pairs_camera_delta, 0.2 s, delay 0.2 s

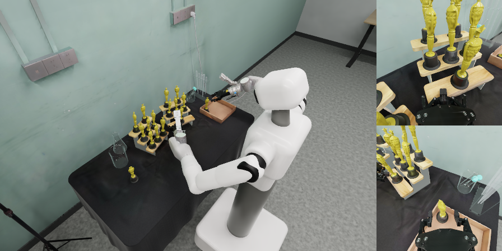R 180 -202 1614, -84 27 47, 17 -69 71, 52. L -89 -2 1510, -19 -36 91, 98 -13 15, 0. Camera 1115, 0 -72 -69

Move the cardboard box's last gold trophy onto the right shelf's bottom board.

R: position x=-37 y=+19 z=+26 rotation rx=-0.5 ry=+0.0 rz=-0.1 grip=-1
